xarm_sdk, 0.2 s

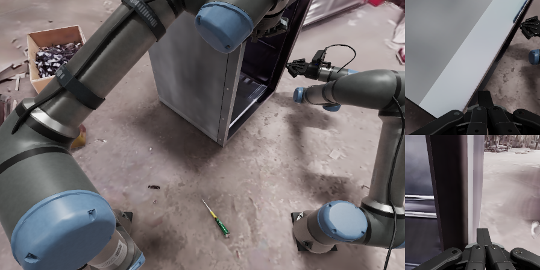R 746 -365 173, 56 80 -23, 82 -57 1, 0. L 387 -93 573, 52 -9 -85, -16 -99 1, 1. Camera -143 47 938, 53 -1 -85, 0 -100 1
right.set_servo_cartesian([745.9, -364.8, 172.5, 177.6, -76.8, 57.4])
right.set_gripper_position(2)
left.set_servo_cartesian([386.6, -93.2, 572.9, 179.1, -32.0, -8.5])
left.set_gripper_position(8)

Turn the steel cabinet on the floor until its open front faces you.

right.set_servo_cartesian([744.1, -363.7, 174.5, 177.6, -76.9, 57.5])
right.set_gripper_position(0)
left.set_servo_cartesian([384.8, -88.9, 576.1, 179.1, -32.0, -8.5])
left.set_gripper_position(5)
